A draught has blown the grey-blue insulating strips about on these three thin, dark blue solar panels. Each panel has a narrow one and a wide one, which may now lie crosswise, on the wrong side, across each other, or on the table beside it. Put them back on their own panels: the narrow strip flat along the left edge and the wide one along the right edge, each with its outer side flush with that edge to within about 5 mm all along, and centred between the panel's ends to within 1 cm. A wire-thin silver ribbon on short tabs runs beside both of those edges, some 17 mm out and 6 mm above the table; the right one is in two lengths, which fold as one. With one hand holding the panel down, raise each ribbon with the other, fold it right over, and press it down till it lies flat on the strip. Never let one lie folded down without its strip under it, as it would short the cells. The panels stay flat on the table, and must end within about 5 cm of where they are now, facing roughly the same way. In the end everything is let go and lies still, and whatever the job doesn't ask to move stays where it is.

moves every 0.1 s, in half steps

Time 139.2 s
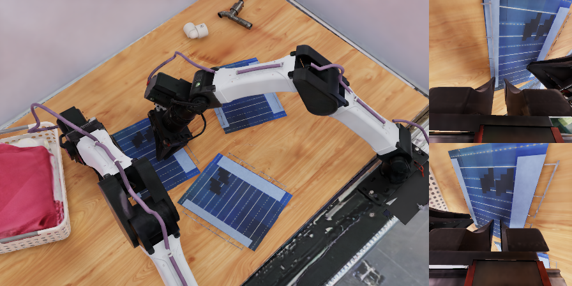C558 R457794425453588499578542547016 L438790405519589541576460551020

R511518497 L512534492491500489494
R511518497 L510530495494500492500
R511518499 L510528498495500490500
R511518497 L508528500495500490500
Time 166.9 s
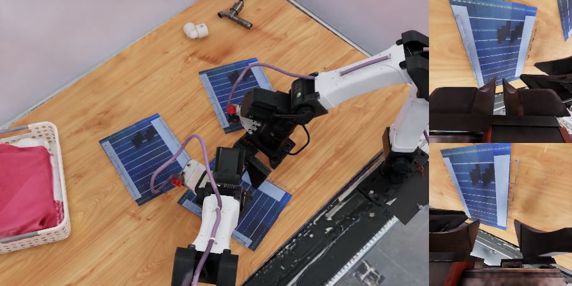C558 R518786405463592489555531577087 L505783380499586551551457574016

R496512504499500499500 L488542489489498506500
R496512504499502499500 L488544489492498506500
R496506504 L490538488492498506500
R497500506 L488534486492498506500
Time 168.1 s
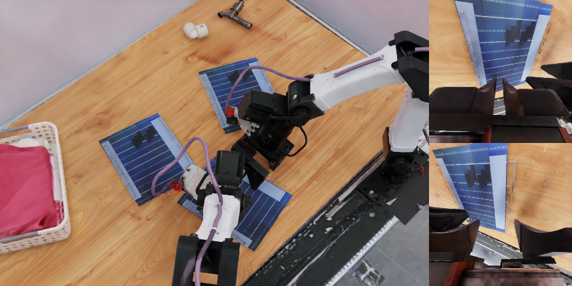C558 R518789406465593489556530577087 L504789379497588547551461577016

R499494499
R500494500
R500494500
R500496500
R500496500
R499496501
R499496501
R500496500
hold
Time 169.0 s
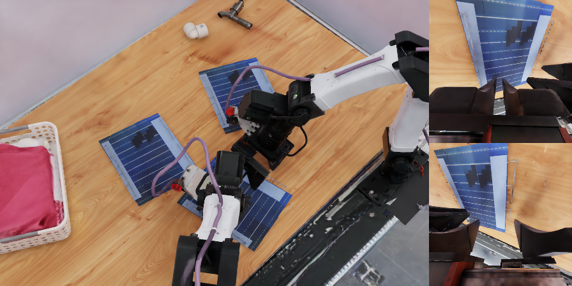C558 R518788406464593489556531577087 L504789379496588547551462577016

hold
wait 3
L499506499
L497516497
R500510500 L497522497
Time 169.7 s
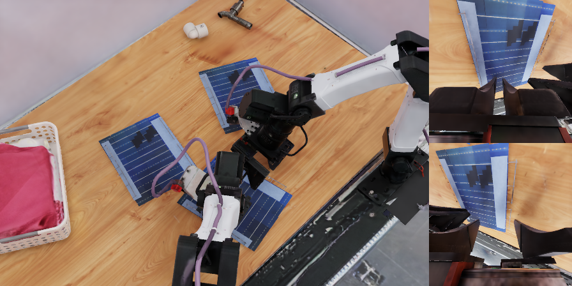C558 R518788406464593489556531577087 L503790378496589546551462577016

R499520501 L500524500
R499526501 L502520507
R499532501 L502518510
R499536501 L502518510507502498500
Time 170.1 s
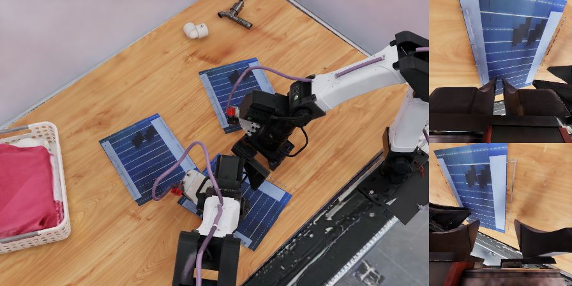C558 R518789406463592489556531577087 L503792378496589545552463577016

R499538501 L502524507
R497536500 L502522504
R497530500 L500522503
R496526502500500497488 L499522499
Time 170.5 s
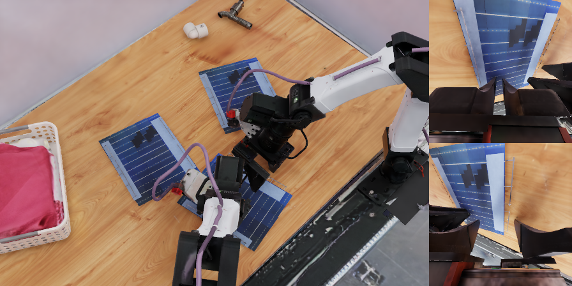C558 R518791406463592489556531577086 L504792379497588548551460576016

R494528500500500497488 L499522499
R497530500500500497479 L498522496
R499528499500500497487 L498522496
R501526499500498497479 L497522494
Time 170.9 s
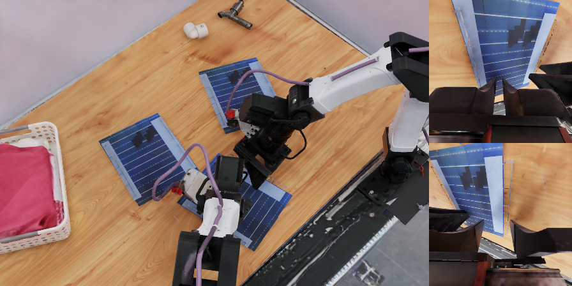C558 R518792407463592490557531576063 L504792379497587548551460576016

R498520496500498497486 L497520494
R497512494499498499490 L497520494
R492502488 L497520494
R492496488 L497520494
R492490488 L497520494
R492490488 L497520494
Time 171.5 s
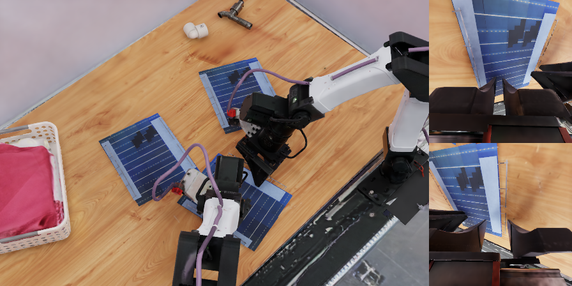C558 R519793408464593491558530576052 L504792379497587548551460576016

R489486485 L497520494
R488482484 L497520494
R487482485 L497520494
R487484485 L497520494
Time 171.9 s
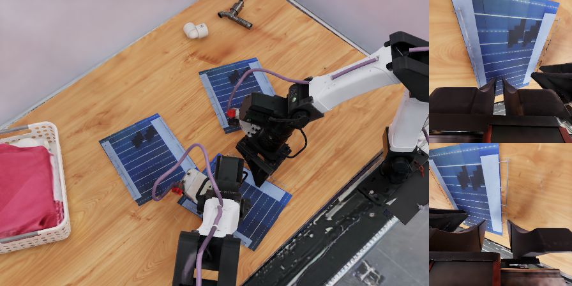C558 R519792407465593490558530576052 L504792379497587548551460576016

R488486486 L497520494
R488488489 L497520494
R488488489 L497520494
R487488491 L497520494
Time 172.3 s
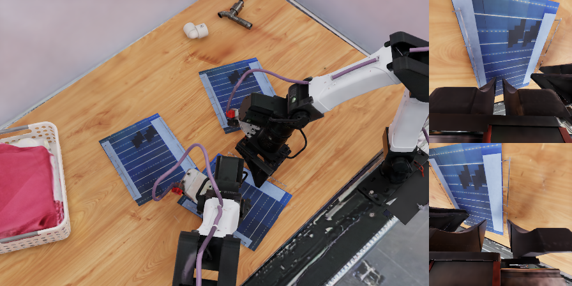C558 R519792407465593490557530576052 L504792379497587548551460576016

R488490492 L497520494
R491494495 L497520494
R493498496 L497520494
R496500499 L497520494
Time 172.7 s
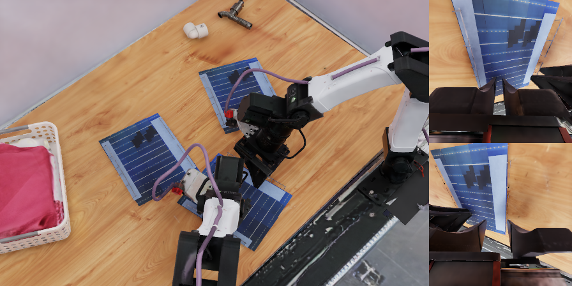C558 R518790405464593489557531577052 L504792379497587548551460576016

L497520494
L497520494
L497520494
L497520494
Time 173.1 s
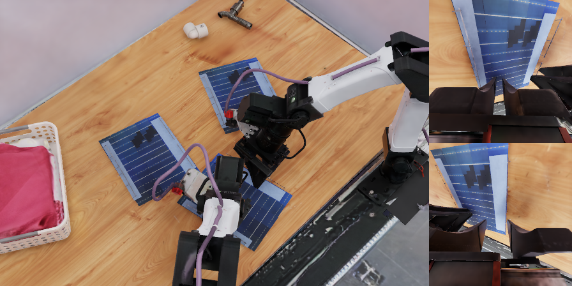C558 R517790405464593489557531577052 L504792379497587548551460576016

L497520494
L497520494
L497520494
L497520494
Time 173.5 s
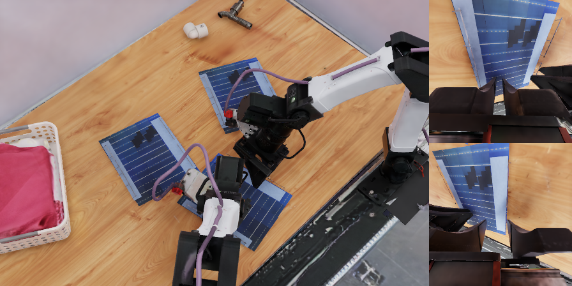C558 R517790405464593489556531577052 L504792379497587548551460576016

L497520494
R501504501 L497520494
R503506503 L497520494
R503508503500500497494 L497520494
R504510501500500494494 L497520494
R506514500500500494489 L497520494
R506514500500500494492 L497520494
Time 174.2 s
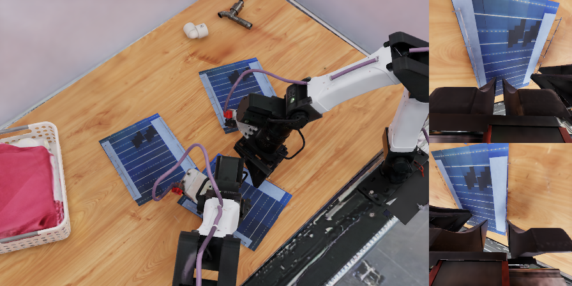C558 R517791406464593489557531577043 L504792379497587548551460576016

R506516500500500494488 L497520494
R506516500498500493492 L497520494
R506518500498500493489 L497520494
R506516500500500494493 L497520494
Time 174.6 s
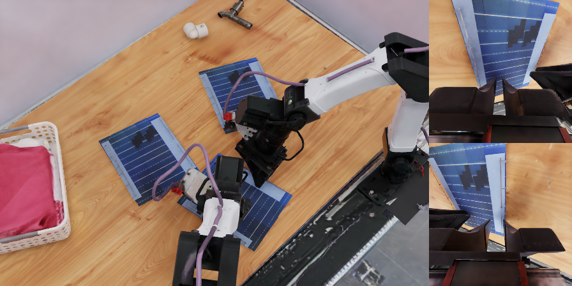C558 R518793405467594489557529576030 L504792379497587548551460576016

R504514498500500494490 L497520494
R501514499500500494493 L497520494
R503516500500500494491 L497520494
R501518499498500496495 L497520494
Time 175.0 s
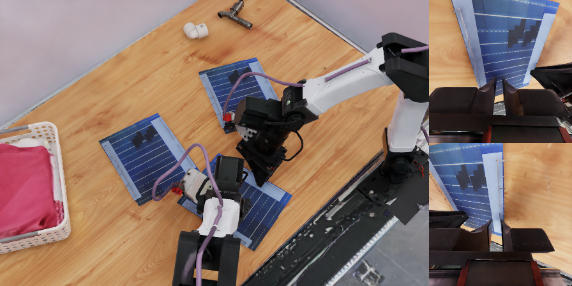C558 R518794406468594490558528576020 L504792379497587548551460576016

R501518499498500496494 L497520494
R500520497 L497520494
R498520496 L497520494
R497520494 L497520494
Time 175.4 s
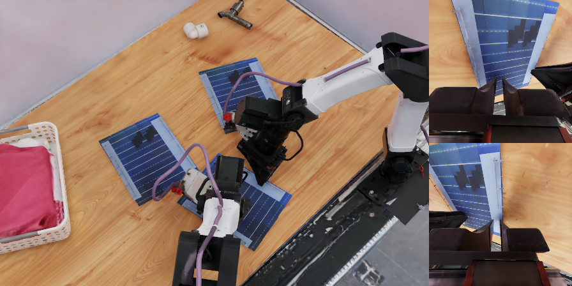C558 R518794406469594490559528576016 L504792379497587548551460576016

R497520494 L497520494
R497520494 L497520494
R488490495499498507500 L499494501506500500500
R480460495499498516500 L500466508514500499500
R477436495501498523500 L501444511521500498500
R477412495501498531500 L501422514528500496500
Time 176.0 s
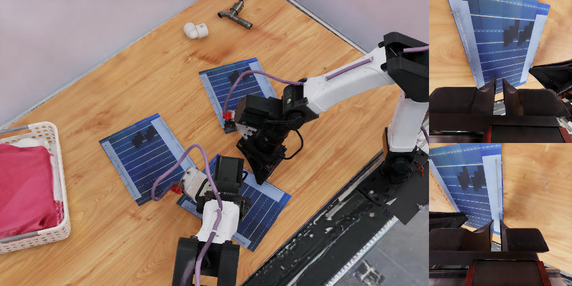C558 R517791406465593490558530576016 L504789380498585553551455574016

R481412497501498531500 L490428496517500499500
R488428495501498525500 L482446475503500500500
R487468475499498507500 L469476453489500503500
R487498458498498493500 L463492445482502505500
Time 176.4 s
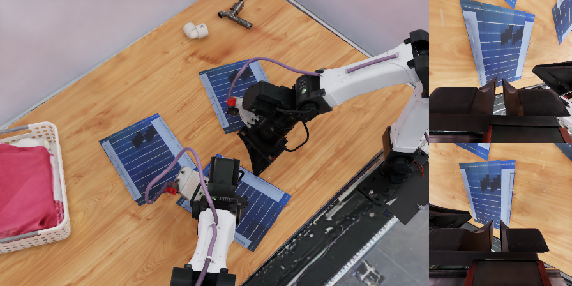C558 R514781405454588490553536577016 L501783377496583555549453574016

R488506460498498490500 L475492459486504504500
R493522464501500484500 L489504474490508502500
R502532474501504482500 L499510486493508499500
R500534476502504483500 L503514494496508499500
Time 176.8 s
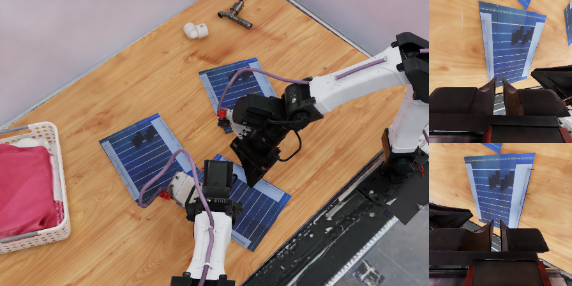C558 R511783398458590487552536577016 L498783373495586551549458576016

R502528483502504486500 L501516496496506499500
R505526494502504489500 L503520497494506500500
R506524503505504491500 L503518500497506500500
R507526504504504493500 L503516503
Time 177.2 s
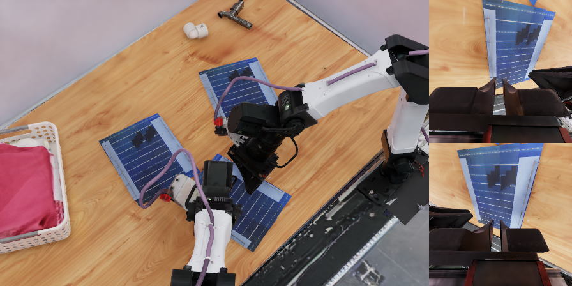C558 R511786396462591487554534577016 L498785372495588547550461578016

R506526503504504493500 L503514503499506499500
R506528503505502494500 L504512504501506499500
R506532503505502494500 L505512507501506499500
R507528504505502494500 L505510507501506499500
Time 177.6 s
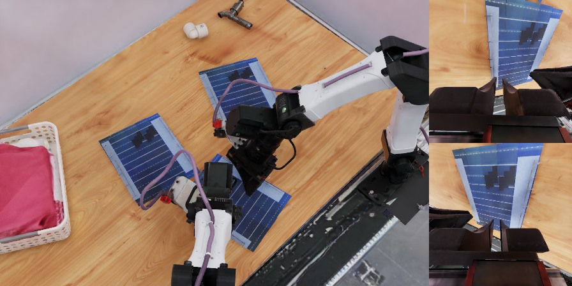C558 R510788396463592487555533576016 L498787371495589546550463578016

R509524502504502496500 L503506508503506497500
R510520504504502496500 L505502507504506498500
R511518502504502496500 L503500508504506498500
R513518504505502494500 L505500507504506498500
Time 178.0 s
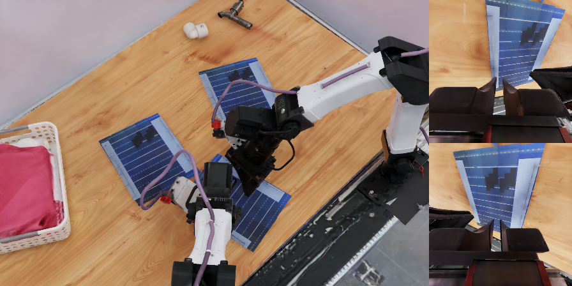C558 R509788397462592487555534576016 L498788372495589545550463578016

R516520503504502493500 L505498507504506498500
R516520503504502493500 L503500506
R514516502503500494500 L502500504
R509510502
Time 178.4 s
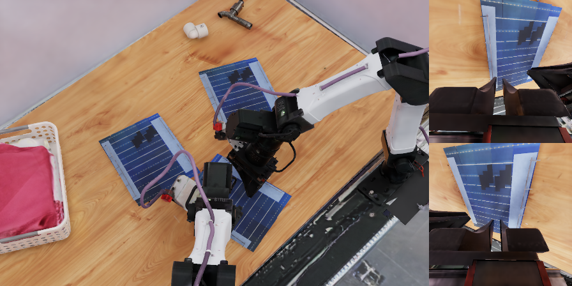C558 R511791397464593489556531577016 L499788372496588547552461576016

hold
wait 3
R499508499
R496516496
R496522496
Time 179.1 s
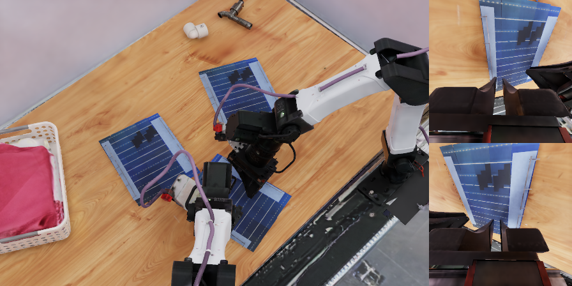C558 R511792397465593489557530577016 L499788373496588547552461576016

R494522497
R496520499 L500506497497498500500
R493516499 L500510494494498500500
R494522500 L500516494492498500500
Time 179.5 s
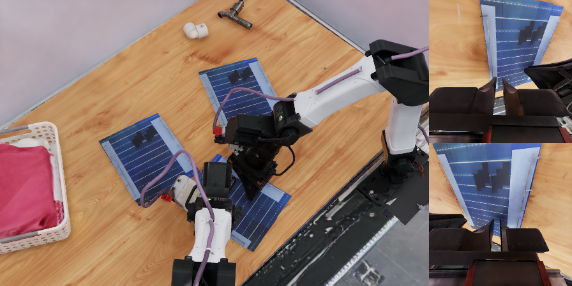C558 R511794397465593489556530577015 L499789372496589546552462577016

R494528500 L501518493492498500500
R497528500 L501518493492498500500
R497528500 L500516494493498499500
R499528501 L500516494493498499500
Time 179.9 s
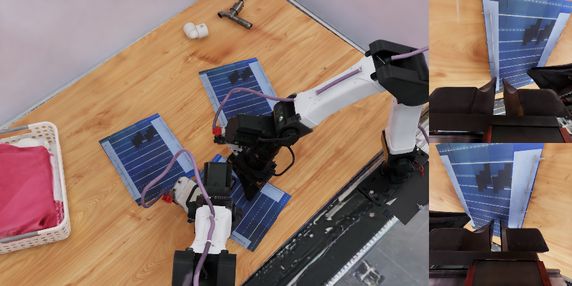C558 R511794396464593488556531577015 L499791372497590543552464578016

R500526503 L501518493492498500500
R500526503 L498518490490498502500
R500526503 L498518487490498502500
R500526503 L495518485489498503500
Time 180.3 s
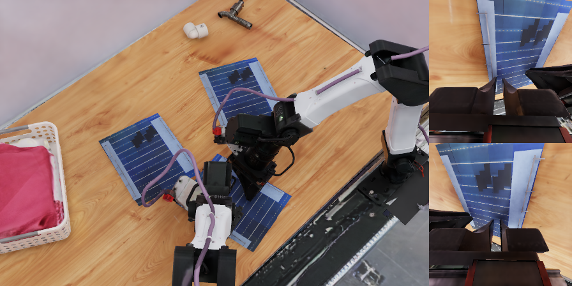C558 R511794396464593488556531577015 L499792373498590544552463577015

R500524503 L495516482489498503500
R500524503 L493514480489498503500
R500524503 L493514480489498503500
R492492500502502507500 L494488486499498504500
R483462501499502516500 L495462493509498502500
R480436501501502523500 L496440496517498502500
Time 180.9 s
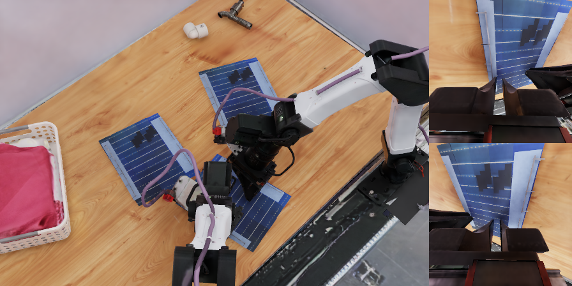C558 R510794396463592488556532577015 L499791373498589545552463577015

R480412501500500530500 L496422502526498502500
R480406501500500530500 L493416496524498500524
R484414499498500526500 L487424485516498501524
R510426509499500516536 L485438475506498500540
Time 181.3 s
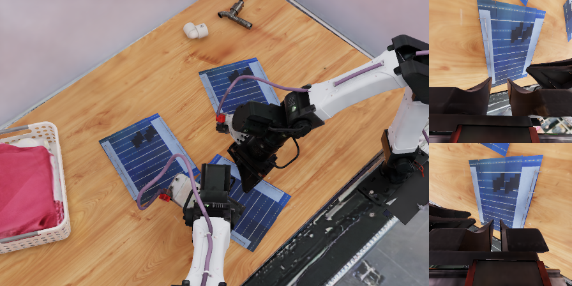C558 R508783396452587489552538577020 L498782371497585552551456574042

R532426521499500507536 L482446475504500501526
R548416530499500504526 L486446479506502500518
R566426541499500504538 L486444479508504500526
R571446543499498501537 L488442481510504498525
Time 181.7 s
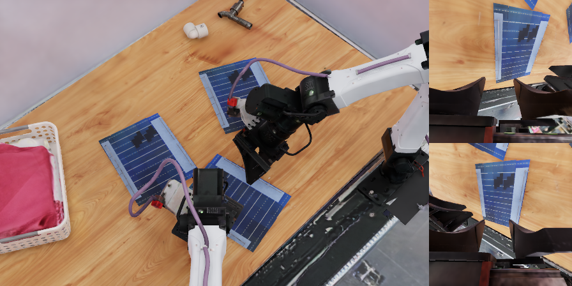C558 R513773401448585490552540576074 L494778366495586550550459576079

R574466538499496499526 L491444483510506498517
R559484521498492496500 L497452492510506498500
R550496513497492497500 L500458494510506498500
R542502511497492497500 L498462496510506498500
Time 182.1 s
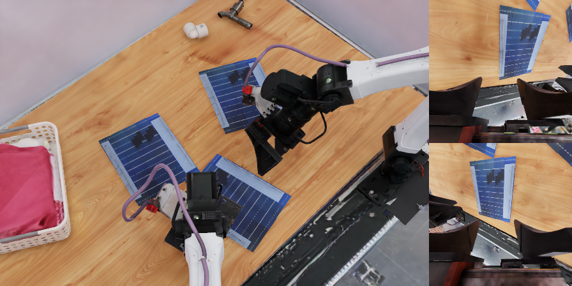C558 R521771406449586491553539576087 L493776362495587549550459577088

R540502512497492500500 L498462496510506498500
R533496511497494503500 L499464499513506498500
R527492509497494503500 L501466501513506498500
R524492506497494503500 L502466504513506498500
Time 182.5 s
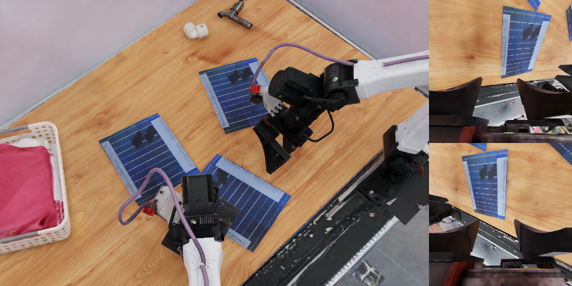C558 R525773408450586491553538576087 L491775360495587550550459576088

R522492506497494503500 L501470501510504498500
R522494506497494503500 L501472501510504498500
R522494506496494504500 L501470501510504498500
R517492502496494504500 L503470506513504498500
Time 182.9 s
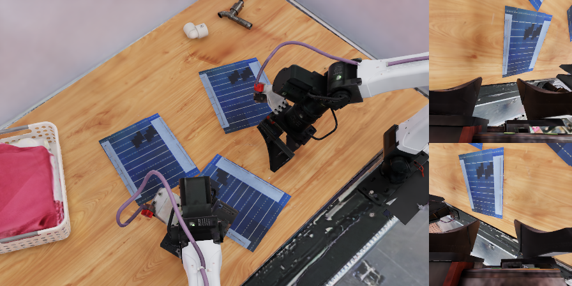C558 R528773410451586491553538576087 L491774359495587549550459576088

R511490499496494504500 L503472508513504498500
R507486495497494503500 L505474510513504498500
R506486497497494503500 L505474510510504498500
R506486497497496503500 L505476510510504498500
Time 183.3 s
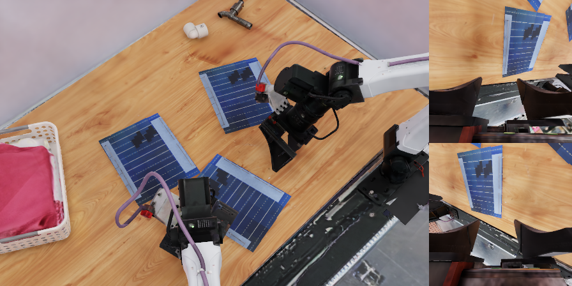C558 R529774410451587490552538576087 L491774358495587550550459576088

R506486497497496506500 L505476510510504498500
R503486497499496504500 L503476511510504498500
R501490499 L503478511508504500500
L502484510506502500500
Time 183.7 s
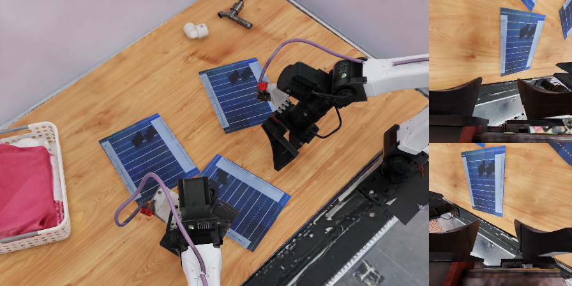C558 R529772409449585489550540577087 L491772359497585553551456574088

L500492506
hold
hold
hold
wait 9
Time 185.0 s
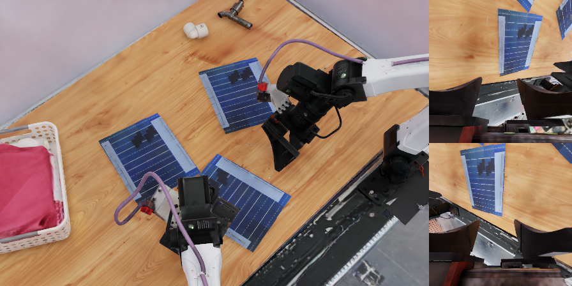C558 R529772409450586488550540577087 L491771360497584554551455573088

R496498502
R496496502
R496496502
R499498501
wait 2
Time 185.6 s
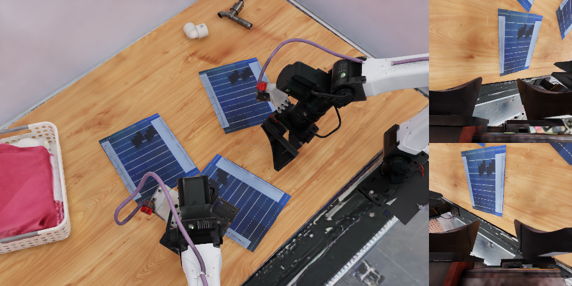C558 R529772409450586488550540577087 L491771360497584554551455573088

done
